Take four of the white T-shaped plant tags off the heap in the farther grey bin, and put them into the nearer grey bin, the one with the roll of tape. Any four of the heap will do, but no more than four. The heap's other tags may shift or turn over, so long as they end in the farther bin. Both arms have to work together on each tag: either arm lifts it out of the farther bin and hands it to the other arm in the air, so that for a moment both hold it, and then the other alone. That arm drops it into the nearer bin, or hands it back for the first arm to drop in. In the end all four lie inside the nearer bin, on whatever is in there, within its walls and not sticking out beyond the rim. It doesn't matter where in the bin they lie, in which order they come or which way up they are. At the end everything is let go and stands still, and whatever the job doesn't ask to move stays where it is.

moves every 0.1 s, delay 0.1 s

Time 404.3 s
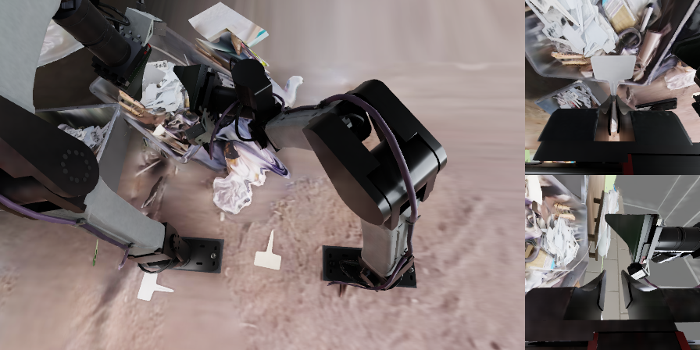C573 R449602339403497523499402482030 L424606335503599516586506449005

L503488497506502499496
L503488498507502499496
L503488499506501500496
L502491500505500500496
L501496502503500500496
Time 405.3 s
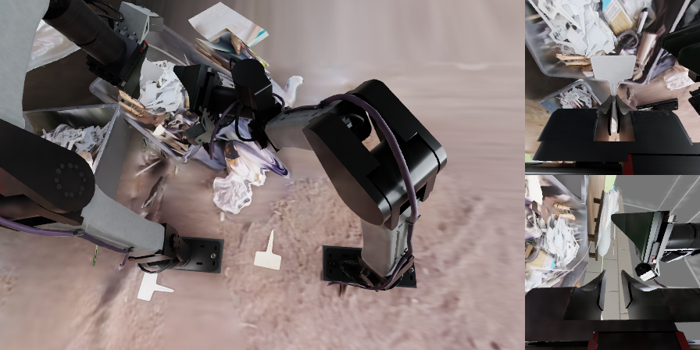C573 R449602339403497523499402482030 L425602333504598521585508447005

hold
L504501500
L508501500500502500496
L516500500500504500496
L522499500500505500496
L527497501501507500496
L527496501501507500496
L522496501501506500496
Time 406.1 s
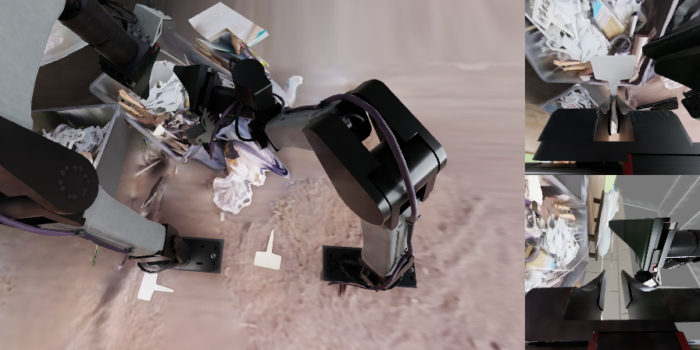C573 R449602339403497523499402482030 L432603334506598520580507441005

L518495501501504500496
L511495500
L507495500
L504495499
L504495499
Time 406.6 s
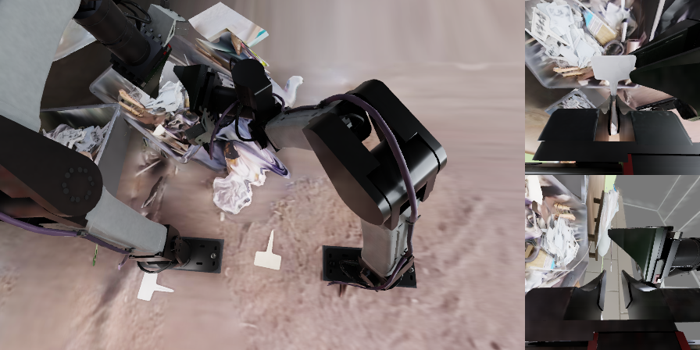C573 R449602339403497523499402482030 L436603334507598520578507438005

L504495499
L504495499
L504495500
L503496499
L501496500
L500497500
L499498501
